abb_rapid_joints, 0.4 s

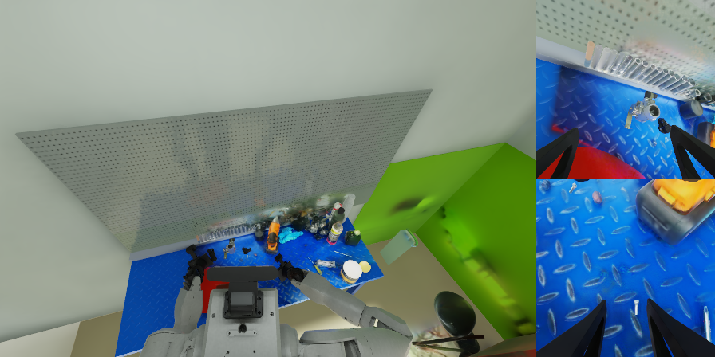R joints -12 -59 54 115 -55 -31 -14, 443 -143 41, 50 43 -76, 63 -78 -2, 40. L joints -20 9 2 -135 62 45 -47, 452 258 211, 80 2 -60, 32 -86 40, 89. Camera -51 -47 1318, 70 -2 -72, -1 -100 2
T_ROB_R: MoveAbsJ [-12.1,-58.9,54.2,115.2,-55.3,-31.3,-13.8], vmax, fine, tool0;
T_ROB_R: g_MoveTo 39.5;
T_ROB_L: MoveAbsJ [-20.4,9.0,2.4,-135.2,61.9,45.4,-47.4], vmax, fine, tool0;
T_ROB_L: g_MoveTo 89.3;

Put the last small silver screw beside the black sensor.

T_ROB_R: MoveAbsJ [-12.5,-60.5,54.7,114.5,-53.9,-30.2,-10.9], vmax, fine, tool0;
T_ROB_R: g_MoveTo 39.9;
T_ROB_L: MoveAbsJ [-20.7,9.2,2.3,-135.0,61.6,44.9,-46.9], vmax, fine, tool0;
